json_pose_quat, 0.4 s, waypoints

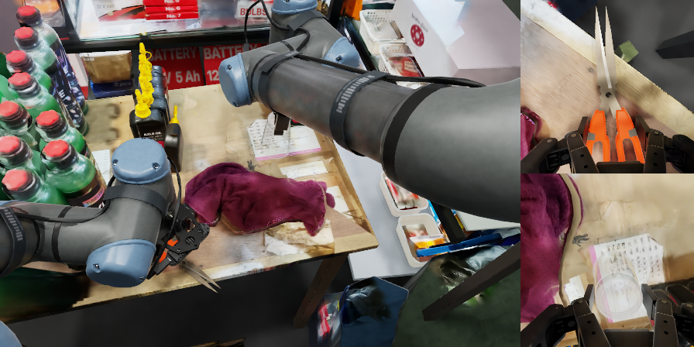R 681 -153 92, 1 0 -100, 100 -9 1, 59. L 411 101 11, 0 0 -100, -68 73 0, 60. Camera 76 -5 752, 57 -11 -81, -11 -99 6
{"right": {"position": [0.681, -0.153, 0.092], "rotation": [0.002, 0.737, 0.676, 0.002], "gripper": 0.059}, "left": {"position": [0.411, 0.101, 0.011], "rotation": [0.002, 0.368, -0.930, 0.000], "gripper": 0.060}}

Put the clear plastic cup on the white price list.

{"right": {"position": [0.681, -0.154, 0.085], "rotation": [0.003, 0.739, 0.673, 0.002], "gripper": 0.060}, "left": {"rotation": [-0.002, 0.369, -0.930, 0.001], "gripper": 0.012}}
